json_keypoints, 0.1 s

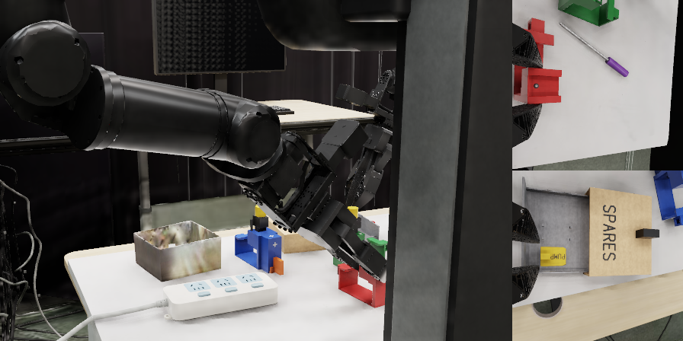R 457 -287 57, 6 42 -91, 99 -13 0, 25. L 143 -120 49, 10 -71 -69, -99 -14 0, 38. Camera -599 405 400, 89 -40 -21, -41 -91 0
{"right": {"points": [450.1, -337.6, 165.9, 434.6, -284.1, 57.3, 479.0, -290.1, 57.3]}, "left": {"points": [130.8, -34.1, 132.5, 114.0, -123.6, 49.2, 171.3, -115.7, 49.2]}}

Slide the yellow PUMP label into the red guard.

{"right": {"points": [452.3, -330.0, 151.0, 437.3, -276.4, 42.4, 481.5, -282.6, 42.4]}, "left": {"points": [130.8, -34.1, 132.5, 132.7, -121.2, 49.3, 152.5, -118.4, 49.3]}}
